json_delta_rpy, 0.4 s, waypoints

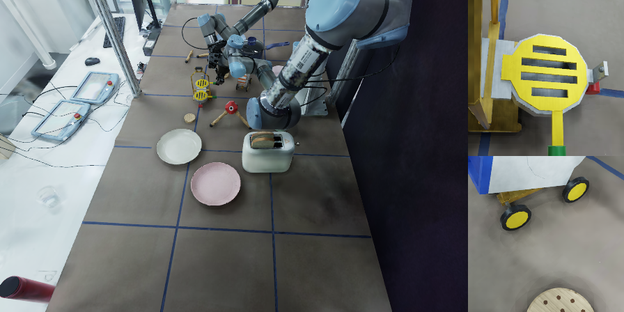R 484 -218 37, -35 37 -86, 72 69 0, 77. L 502 -71 72, 35 -21 -91, 4 -97 24, 35. Camera 371 1121 1008, 1 -57 -82, -100 -4 1

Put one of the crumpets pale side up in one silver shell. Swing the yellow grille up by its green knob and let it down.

{"right": {"position": {"x": -12.2, "y": 10.7, "z": -19.7}, "rotation": {"roll": -0.1, "pitch": 0.2, "yaw": 0.1}, "grip": 0.88}, "left": {"position": {"x": 12.6, "y": -4.2, "z": -18.6}, "rotation": {"roll": -0.1, "pitch": -0.1, "yaw": 0.1}, "grip": 0.39}}
